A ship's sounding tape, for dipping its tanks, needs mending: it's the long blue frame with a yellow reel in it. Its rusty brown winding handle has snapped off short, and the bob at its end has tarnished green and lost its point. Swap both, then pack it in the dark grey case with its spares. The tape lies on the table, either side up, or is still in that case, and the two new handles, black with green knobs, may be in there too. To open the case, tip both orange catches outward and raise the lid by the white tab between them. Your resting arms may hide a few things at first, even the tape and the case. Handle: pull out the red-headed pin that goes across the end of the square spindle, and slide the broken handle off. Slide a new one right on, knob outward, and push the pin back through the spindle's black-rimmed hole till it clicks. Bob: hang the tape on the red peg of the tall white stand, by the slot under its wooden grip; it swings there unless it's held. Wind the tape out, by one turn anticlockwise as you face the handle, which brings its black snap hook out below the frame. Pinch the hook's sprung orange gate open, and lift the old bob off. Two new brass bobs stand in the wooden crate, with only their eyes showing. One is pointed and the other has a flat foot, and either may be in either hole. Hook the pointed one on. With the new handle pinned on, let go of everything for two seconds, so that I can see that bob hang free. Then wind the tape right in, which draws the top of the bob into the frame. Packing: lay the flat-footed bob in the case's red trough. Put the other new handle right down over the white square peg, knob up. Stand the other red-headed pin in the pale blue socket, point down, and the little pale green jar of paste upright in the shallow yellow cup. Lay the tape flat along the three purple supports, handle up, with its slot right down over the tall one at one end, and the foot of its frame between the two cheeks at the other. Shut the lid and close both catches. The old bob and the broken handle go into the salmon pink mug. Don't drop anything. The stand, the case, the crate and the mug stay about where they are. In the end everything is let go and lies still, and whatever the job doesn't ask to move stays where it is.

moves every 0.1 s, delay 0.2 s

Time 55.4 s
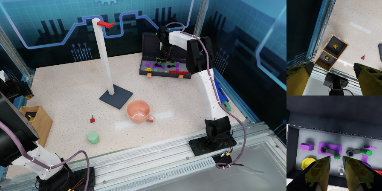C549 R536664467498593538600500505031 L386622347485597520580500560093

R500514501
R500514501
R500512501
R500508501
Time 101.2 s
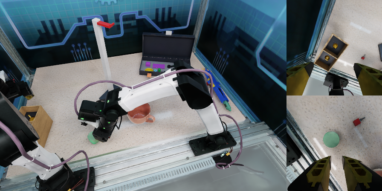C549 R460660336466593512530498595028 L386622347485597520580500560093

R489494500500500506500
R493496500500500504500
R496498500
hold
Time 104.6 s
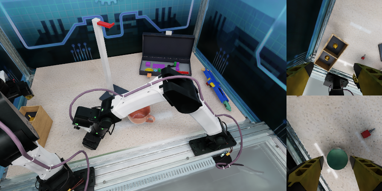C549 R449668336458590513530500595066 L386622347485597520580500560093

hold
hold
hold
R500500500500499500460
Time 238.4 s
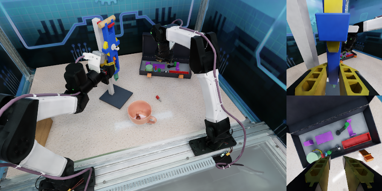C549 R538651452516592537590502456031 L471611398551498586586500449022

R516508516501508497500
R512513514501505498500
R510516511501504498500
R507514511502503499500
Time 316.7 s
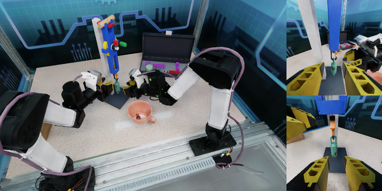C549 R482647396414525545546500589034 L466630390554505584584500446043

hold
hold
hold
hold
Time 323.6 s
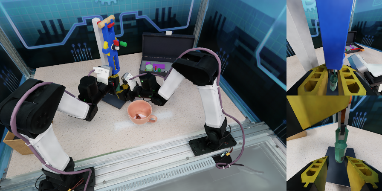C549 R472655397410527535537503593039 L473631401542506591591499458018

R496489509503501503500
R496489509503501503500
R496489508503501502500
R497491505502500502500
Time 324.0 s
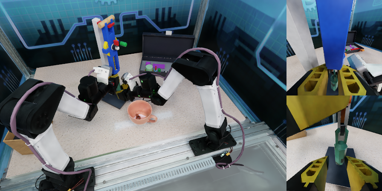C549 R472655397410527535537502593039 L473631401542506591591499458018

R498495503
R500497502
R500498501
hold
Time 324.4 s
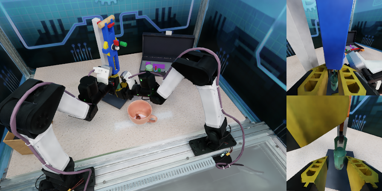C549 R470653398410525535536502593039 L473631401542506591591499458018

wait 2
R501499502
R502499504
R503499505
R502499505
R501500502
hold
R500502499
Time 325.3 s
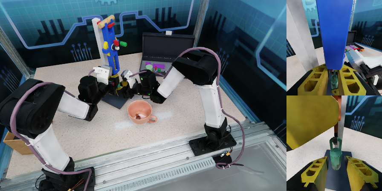C549 R471652400410524536537501593039 L473631401542506591591499458018

R500502499
R500502499
R500502499
R500502499
R501502499
R501502500
hold
R501502499
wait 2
R501502500500500499461
R501502500500500499461
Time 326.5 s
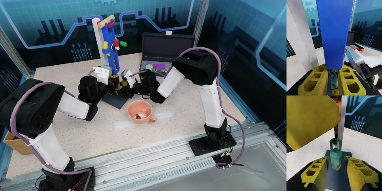C549 R471652400409524535536501593039 L473631401542506591591499458017

R501502500500501499479
R501502500500501499478
R501502500500501499478
hold
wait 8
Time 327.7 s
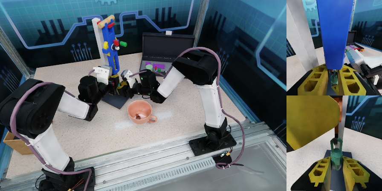C549 R471652400409524535536501593023 L473631401542506591591499458017

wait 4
R501500500
R501498500
R501497500
R501495500
R502494499
R502492499
R502491499
R502489499
R501489499
R501489499
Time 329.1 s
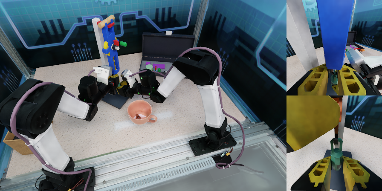C549 R471652400410525535537501593023 L473631401542506591591499458017

R500489499
R500489499
R500489499
R500489499
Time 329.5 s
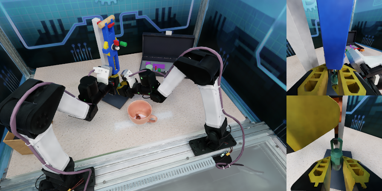C549 R471652399410526535537501593023 L473631401542506591591499458017

R500489499
R499489499501499503490
R499489500502499503490
R498490500502499503490
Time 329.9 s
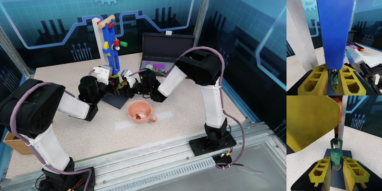C549 R472652399411528535537501593023 L473631401542506591591499458017

R498490499502499503490
R498490499502499503490
R498491500502499503490
R497491501502499503490
R497492501502499503490
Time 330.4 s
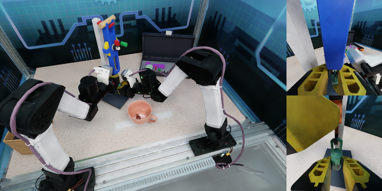C549 R472652399411528535537501593023 L473631401542506590591500458017

R497492501502499503490
R497492501502499503490
R497492500502499503490
R497492500502499503490
R497493500501499503490
R498495500
R498497500
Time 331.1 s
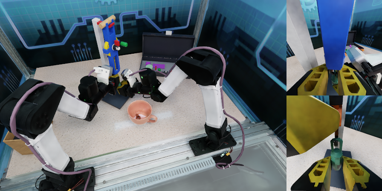C549 R472651399410526536537501593023 L473631401542506590591500458017

R498498500
hold
hold
hold
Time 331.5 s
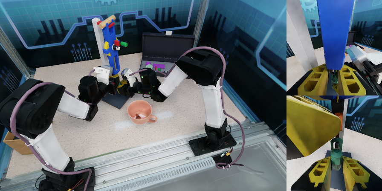C549 R472650399410525535536501593023 L473631401542506590591500458017

R501500501
R502499501
R503499501
R504498500
R505498500
R506498499
R508498499
R509500498
R511502497
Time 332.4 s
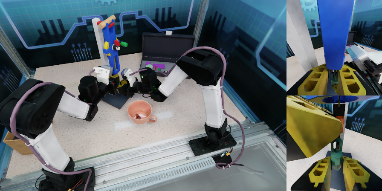C549 R471649399409524534536501593023 L473631401542506590591500458017

R511503496
R512502496
R512502497
R510502497
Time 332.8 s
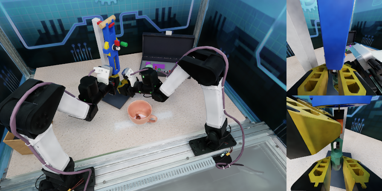C549 R473648398409524534535501594023 L473631401542506590591500458017

R508503498
R507504499
R507504499
R506504499
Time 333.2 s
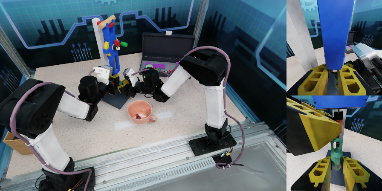C549 R474648398409524534536501593023 L473631401542506590591500458017

R506504499
R505503499
R503501500
R502500500
hold
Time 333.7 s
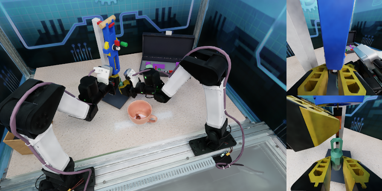C549 R475649397409524535536501593023 L473631401542506590591500458017

hold
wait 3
R503501498
R507500497
R510498495
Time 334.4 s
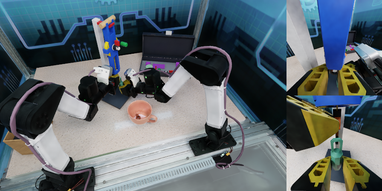C549 R475649397409524535536501593023 L473631401542506590591500458017

R510495495
R512491494
R515488493
R517486493
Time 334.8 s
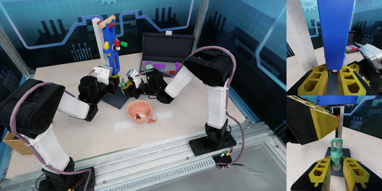C549 R479649396410525535537501593023 L473631401542506590591500458017

R518487493
R512495494
R506506495498499496490
R501515496497499494490
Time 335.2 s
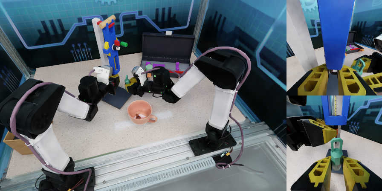C549 R484641394409520536537500593023 L473631401542506590591500458017

R501518497496500494490
R501517497496500494490
R501516497497500494490
R500514498497500495490
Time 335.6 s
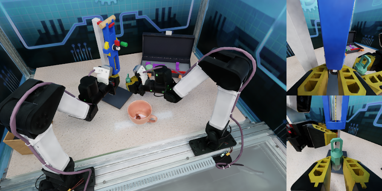C549 R485640394409519536537500593023 L473631401542506590591499458017

R500511498498500496490
R500507500
R500504501
R500502501
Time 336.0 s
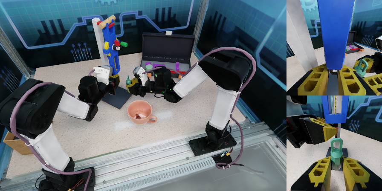C549 R486643393410524535537502593023 L473631401542506590591499458017

hold
hold
hold
hold
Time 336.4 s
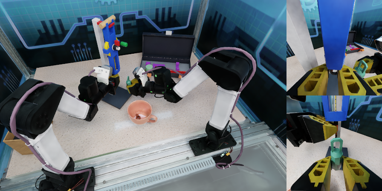C549 R486643393410525535537501593023 L473631401542506590591499458017

hold
R505487496499500498490 L500501500500500501517
R511475491498500496490 L500501500500500501517
R513466488498500495490 L500501500500500501514
R512471484497500490490 L500502500
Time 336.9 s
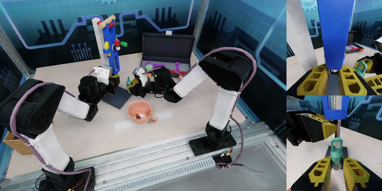C549 R487644393411527535537501593023 L473631401542506590591500458026

R510489480493501483490 L500503500
R508506475489501477490 L497503495
R509512472488501474490 L494503490
R512512473488502473490 L492502484
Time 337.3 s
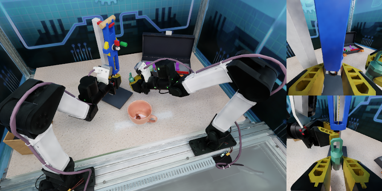C549 R490635388414536535538501593023 L473630401542505590591500458033

R514509474489503473490 L491501482
R516507474489503473490 L487500478
R518506474489504474490 L483501474498500500500
R518505475489504475490 L475502474493496499500
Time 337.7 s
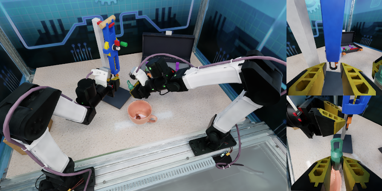C549 R492640380426561530538500593023 L472630396542505591591500458033

R518507476488505476490 L470503477487494498500
R518510478489505477490 L466509481480491497500
R518513479489506478490 L463521483474489496500
R517512485491505483490 L463533483468488496500
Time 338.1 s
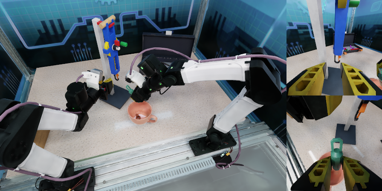C549 R494640372441577525537499593023 L464625388538504593593498462033

R513507491493505488490 L461537483466487495500
R510503496496504493490 L461532483466487495500
R506500497497504495490 L461523483468486494500
R504499497497503497490 L462520481469486494500
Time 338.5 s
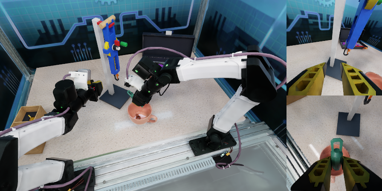C549 R497643369453586521539500592023 L452627383527522594596488475033

R503498497497503497490 L462521478469487494500
R502499498498502498490 L463522476469487493500
R502500498 L465520474470488492500
R502502498 L468517473471488492500
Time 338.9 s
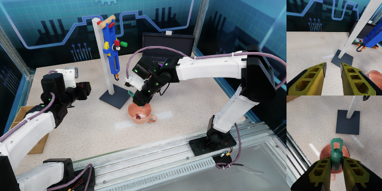C549 R498642368455587520541500591023 L438629380513543590598481495033

R501501499 L468516472471489492500
L469517473471489491500
L469520472470489491500
L471520470470489490500
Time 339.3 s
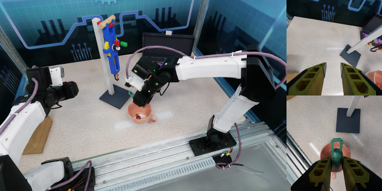C549 R498643368456588520542500591023 L425629375502560580596477515033

L471517470470489491500
L471515469471489491500
L472514469471489491500
L471515467471489491500
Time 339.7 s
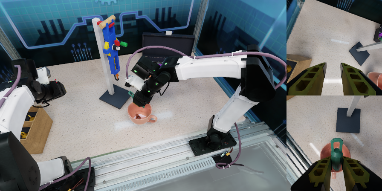C549 R498643368457588520542500591023 L413631370495577564591477535033

L470514466470489491500
L470513464470488492500
L470512463470488492500
L483511467476492493500
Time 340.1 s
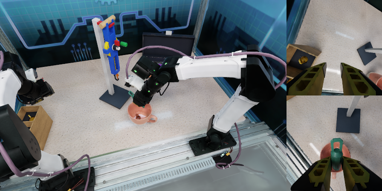C549 R498643368456588520542500591023 L401632366494589546583479551033

L485511468477492493500
L487510469477493493500
L484508471478492494500
L490508474481494494500
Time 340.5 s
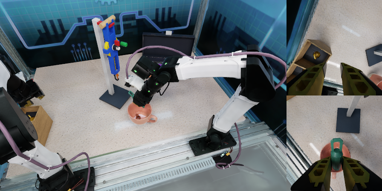C549 R498643368456588520542500591023 L393634361494595530577485563033

L494507474482495494500
L495506475483495494500
L494506476484494494500
L495507476484494494500
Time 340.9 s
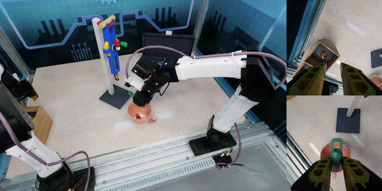C549 R498643368456588520542500591023 L387634359494598520573491568033

L496507477484495494500
L496506478485495494500
L497506477485494494500
L499505477486495494500
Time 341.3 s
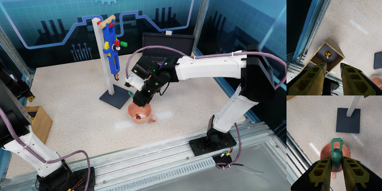C549 R498643368456588520542500591023 L384634357494599514571494571033

L501505479487495494500
L503505481489496494500
L505505482490497494500
L505505482490497494500
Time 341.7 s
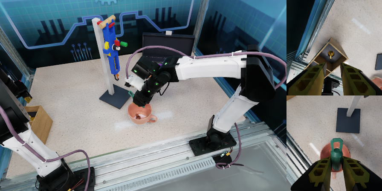C549 R498643368456588520542500591023 L382634356494599510569497572033

L505505483490497494500
L505505483490497494500
L505505484491498495500
L506503486493498496500
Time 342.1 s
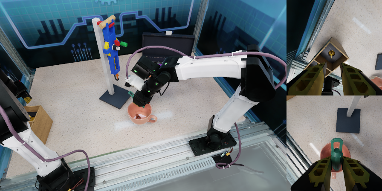C549 R498643368456588520542500591023 L382635355495600508568497573033

L506501490495499497500
L504500494497500498500
L502500498
hold
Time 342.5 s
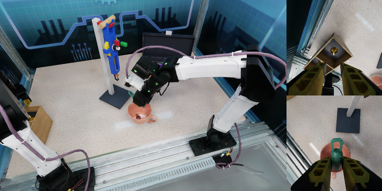C549 R498643368456588520542500591023 L383636352499600502567500574033

hold
hold
hold
R500509499 L499504501501500500480
R499517499 L499508501501500500480
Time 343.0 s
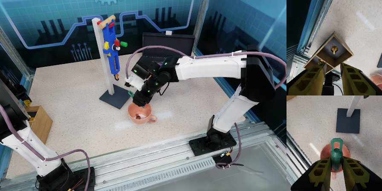C549 R498643368456588520542500591023 L383636351499600500567500575033

R500525498 L499512501501500500489
R503536496 L499516502
R506541494498500496490 L499518501
R505540495498500496490 L499518502
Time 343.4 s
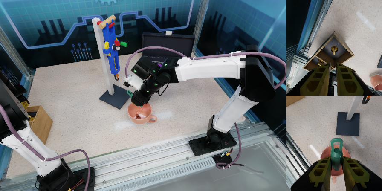C549 R496643368453586521542500591023 L383636351500600500567500575013

R504534496499500497490 L498517503
R504531497 L498516503
R505529497 L498515503
R507529497 L499515502
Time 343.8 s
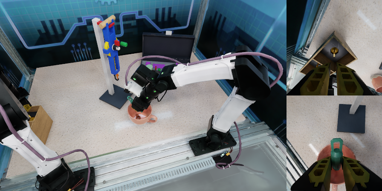C549 R496652368455587520541500591023 L383640351500600500567500575013

R508525497499501497490 L499513502
R508523497498501497490 L499512502
R508523497498501497490 L499512502
R509523496498501497490 L499512502
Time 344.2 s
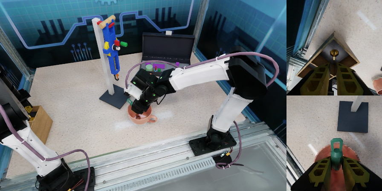C549 R495656368454586521541500591023 L383643351500600500567500575013

R510525495498501496490 L499510502
R511525495498501496490 L499508502
R510523496498501496490 L500508501
R511520495498501496490 L500508501
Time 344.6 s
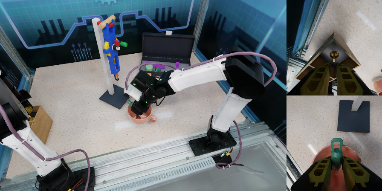C549 R495658368453586521541500591023 L383644351499600500567500575013

R511518495498501496490 L501508500
R511517495498501496490 L500505501
R511517495498501496490 L500503501
R512517495498500496490
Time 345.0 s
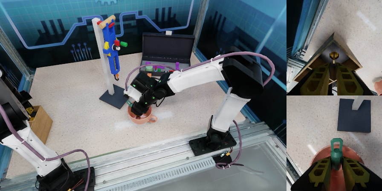C549 R495660368453586521541500591023 L383646351500600500567500575013

R511515495498500496490
R506509497498501497490
R502503499
hold
